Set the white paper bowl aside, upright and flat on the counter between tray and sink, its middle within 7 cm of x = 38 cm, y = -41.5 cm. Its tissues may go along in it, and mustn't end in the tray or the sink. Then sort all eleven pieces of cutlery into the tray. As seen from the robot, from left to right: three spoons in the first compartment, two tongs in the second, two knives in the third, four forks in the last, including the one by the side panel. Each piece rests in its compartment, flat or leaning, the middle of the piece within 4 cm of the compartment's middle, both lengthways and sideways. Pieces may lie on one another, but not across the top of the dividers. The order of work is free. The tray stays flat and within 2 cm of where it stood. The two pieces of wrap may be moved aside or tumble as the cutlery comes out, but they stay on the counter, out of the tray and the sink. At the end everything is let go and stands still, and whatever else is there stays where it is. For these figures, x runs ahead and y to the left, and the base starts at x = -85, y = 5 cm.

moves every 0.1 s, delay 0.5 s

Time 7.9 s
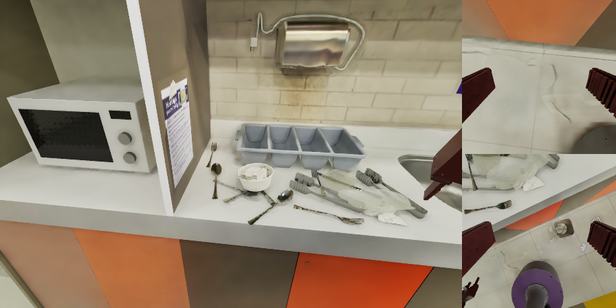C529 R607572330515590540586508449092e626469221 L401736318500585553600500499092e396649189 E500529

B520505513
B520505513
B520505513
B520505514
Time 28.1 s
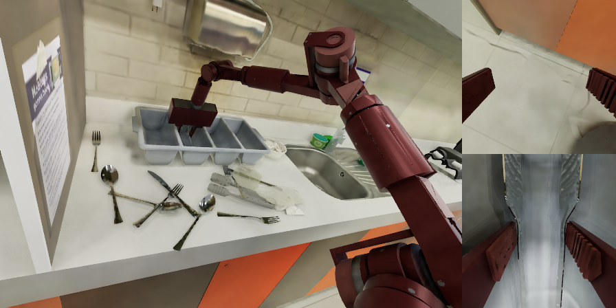C530 R486615452487594532592499538046e564514376 L377735223462585537570500572092e467648131 E451540

R500499500500500500511
R500489500
R500479500
R500466500
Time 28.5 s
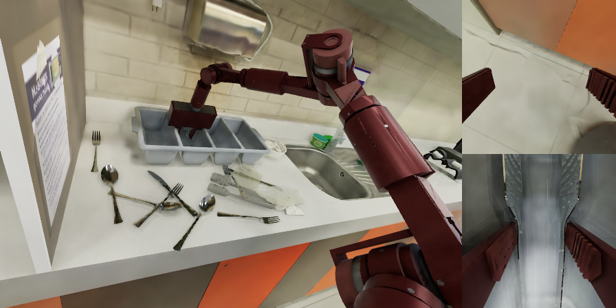C530 R486616452487594532592499538046e564514376 L377735223462585537570500572092e467648131 E451540

R500456500
R515455493498495499500
R532458486497489499500
R546472481497485499500
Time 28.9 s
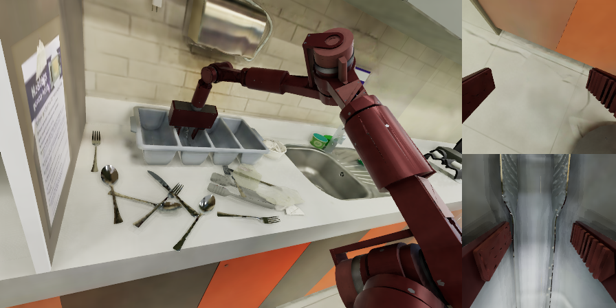C530 R487613452488594532593499538058e565512375 L377735223462585537570500572092e467648131 E451540

R556487478496483498500
R559494477495483498500
R559497477496482498500
R558498476496482497500
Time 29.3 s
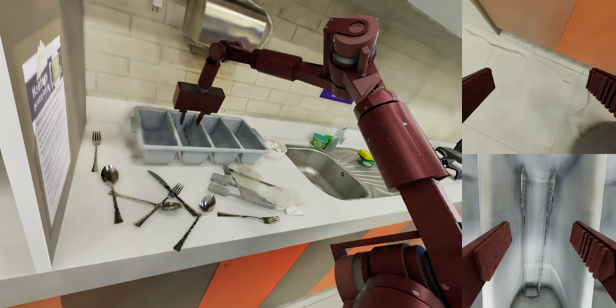C530 R493594449486595528589499546058e574506372 L377735223462585537570500572092e467648131 E451540

R558499476496482496500
R558501476497482496500
R558503476497482496500
R556507476497482496500
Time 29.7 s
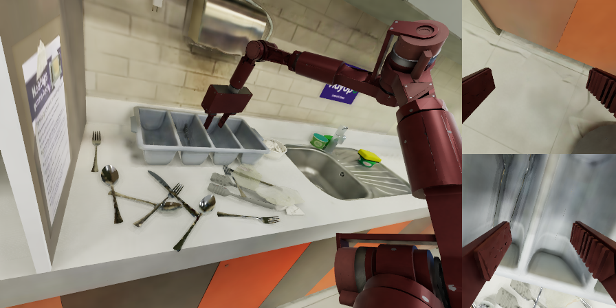C530 R518591439484597518572499569058e599503369 L377735224462585537570500572092e467648131 E451540

R555512477498483496500
R548517480498486497500
R541520483499488497500
R533519486499490498500e524514488
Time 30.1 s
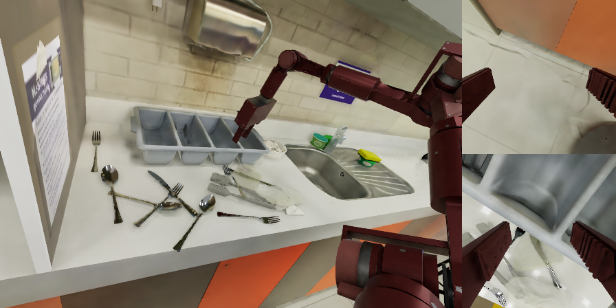C530 R543591429487599508549499587058e621508364 L377735224462585537570500572092e467648131 E451540

R526516488499492498500e519512490
R519512492500494498500
R513509495500495499500
R507504497
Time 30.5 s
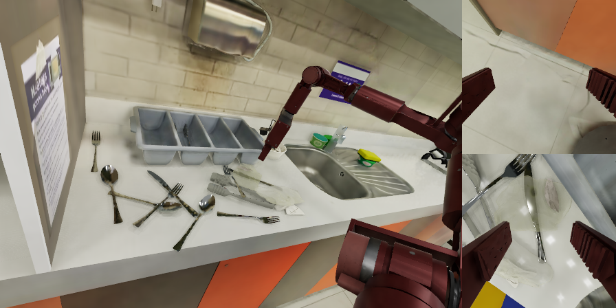C531 R565598420492600503527499596058e638515358 L377735224462585537570500571092e467648131 E451540

hold
hold
hold
hold
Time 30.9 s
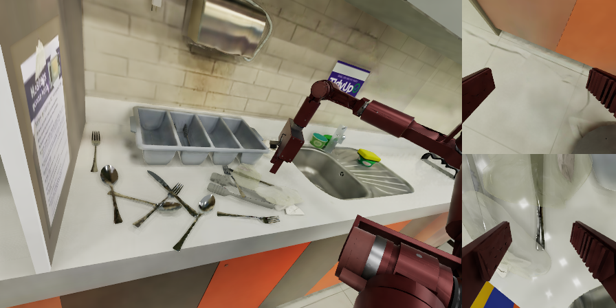C531 R574604417494600502517499598058e645520355 L377735224462585537570500571092e467648131 E451540

R500501500500500500471
R500502500500500500471
R499509501500501500490
R498517501
R498526500
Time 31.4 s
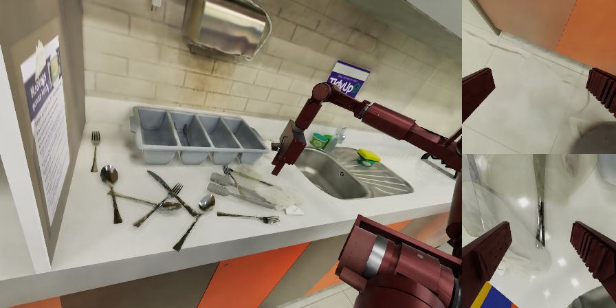C531 R574604416494600502517499599058e646521355 L377735224462585537570500571092e467648131 E451540

R498533500
R499531500
R500526500
R500519499
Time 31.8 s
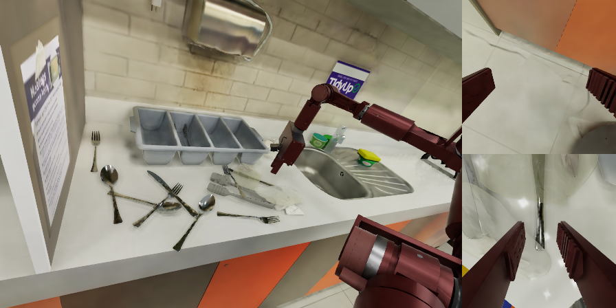C531 R574607417494600502517499598030e646522355 L377735224462585537570500571092e467648131 E451540

R501512499
R501506500
hold
hold
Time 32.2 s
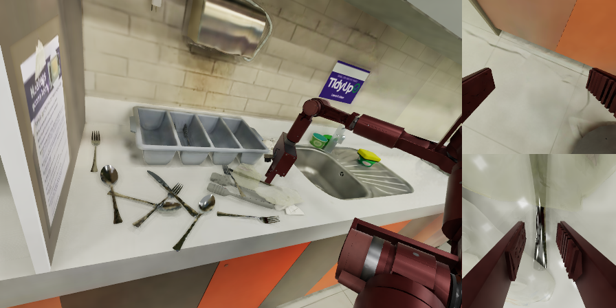C531 R573620417494600502518499598029e646525357 L377735224462585537570500571092e467648131 E451540

hold
hold
R500501500
R499502500
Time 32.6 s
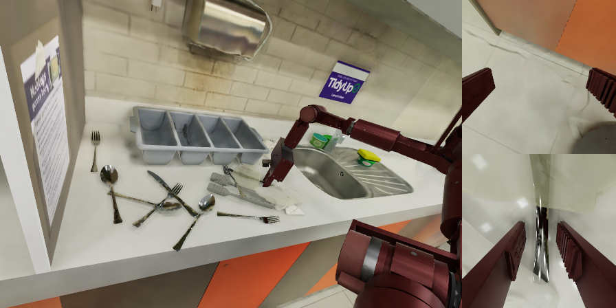C531 R574623417494600502518499598029e645526358 L377735224462585537570500571092e467648131 E451540

hold
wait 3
R500500500500501500471
R500501500500501500471
R500501500500500500486
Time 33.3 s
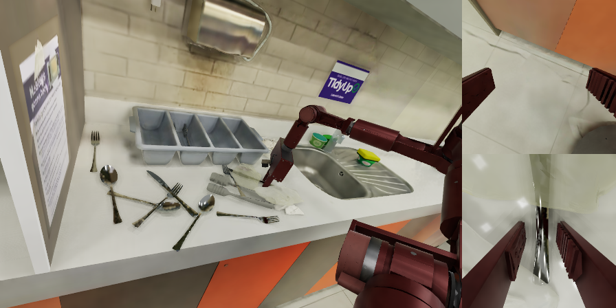C531 R573623417494600502517499598029e645526358 L377735224462585537570500571092e467648131 E451540

R500501500500500500486
R500500500500500500486
hold
R505496505
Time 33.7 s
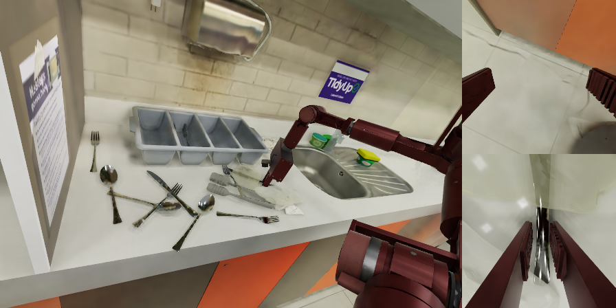C531 R573623417494600502518499598016e645526358 L377735224462585537570500572092e467648131 E451540

R510490509499500499490
R514482508498500493490
R515476507497500487490
R513472504497499483490
R513472500496500480490
R515472499496500481490
R516473499497499483490
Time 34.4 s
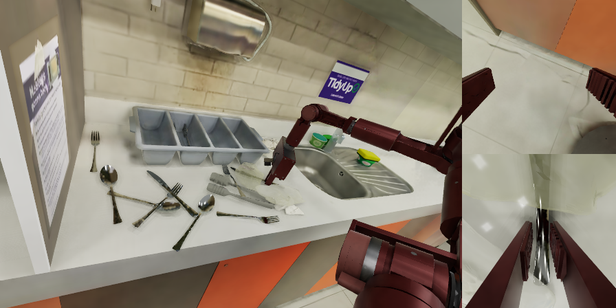C531 R578620419498600500519500598016e642522359 L377735224462585537570500571092e467648131 E451540

R520478498498500488490
R524482496499500493490
R527486495499500497490
R527489495
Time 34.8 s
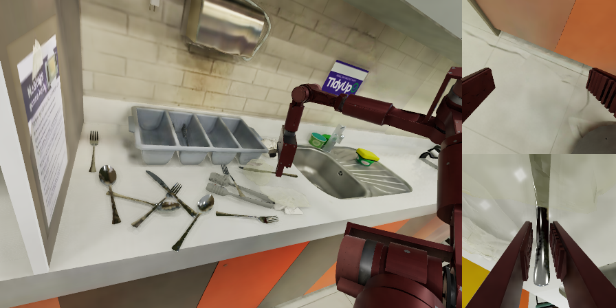C530 R583609420522597496519500598016e630511362 L377735224462585537570500572092e467648131 E451540

R522492495
R517494496
R509497498
R502499500
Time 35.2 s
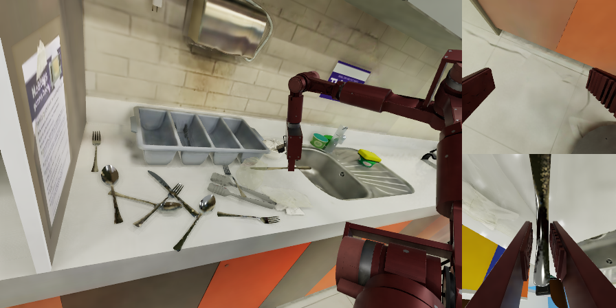C530 R594599419537593493518500598015e625505361 L377735224462585537570500572092e467648131 E451540

hold
hold
R490497497501500505490
R481494494502500510490
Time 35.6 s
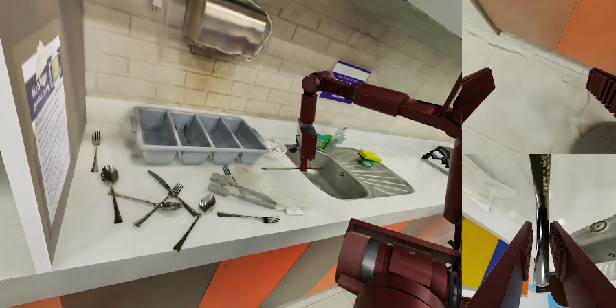C530 R601596417537593493519500598015e631505357 L377735224462585537570500571092e467648131 E451540

R469490494503502515490
R459488495504504518490
R450489503505509517490
R443490510505514516490
R443494517504518511490
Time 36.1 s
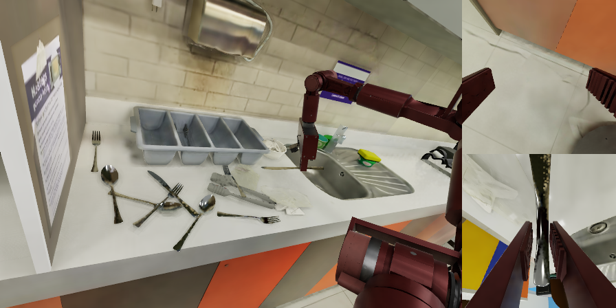C531 R598595416531595494519500598015e634507356 L377735224462585537570500572092e467648131 E451540

R444497524503520507490
R446500528502521503490
R448501530501523502490
R447502531501523501490
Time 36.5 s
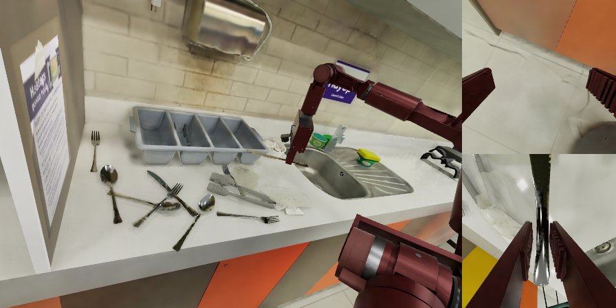C531 R577591417505600499533499594015e635509356 L377735224462585537570500571092e467648131 E451540

R447502531501523501490
R447504531501523501490
R448505531502523500490
R456521525501519500490
